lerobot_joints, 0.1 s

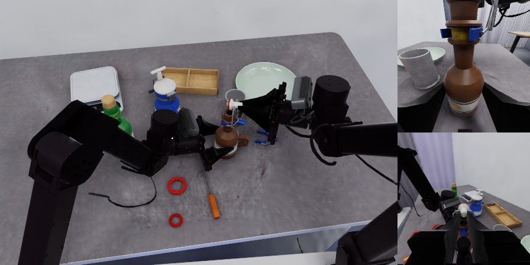R joints 4 88 35 42 -63 -10, 343 -133 193, 39 92 -9, 92 -39 -2, 13. L joints -37 129 62 49 40 14, 353 -102 54, 18 -96 -23, -98 -18 -1, 62. Camera -117 14 717, 60 -6 -80, -10 -100 0
{"right_j1.pos": 3.7, "right_j2.pos": 87.7, "right_j3.pos": 35.3, "right_j4.pos": 41.6, "right_j5.pos": -63.2, "right_j6.pos": -10.0, "right_grip.pos": 15, "left_j1.pos": -37.0, "left_j2.pos": 128.9, "left_j3.pos": 62.4, "left_j4.pos": 48.7, "left_j5.pos": 40.3, "left_j6.pos": 14.1, "left_grip.pos": 71}

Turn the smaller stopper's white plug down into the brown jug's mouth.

{"right_j1.pos": 4.6, "right_j2.pos": 83.5, "right_j3.pos": 40.8, "right_j4.pos": 20.0, "right_j5.pos": -60.6, "right_j6.pos": -21.1, "right_grip.pos": 8, "left_j1.pos": -37.0, "left_j2.pos": 128.9, "left_j3.pos": 62.4, "left_j4.pos": 48.7, "left_j5.pos": 40.3, "left_j6.pos": 14.1, "left_grip.pos": 23}
